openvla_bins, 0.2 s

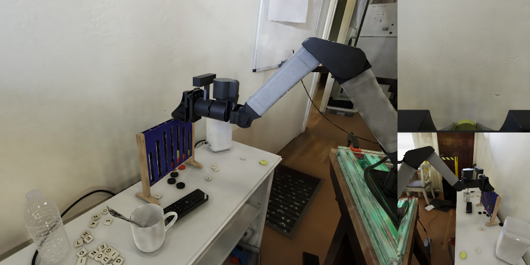R -75 -64 731, -83 -24 49, 55 -34 76, 29. Camera 504, 0 -91 -41

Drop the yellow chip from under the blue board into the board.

128 129 129 128 128 127 76
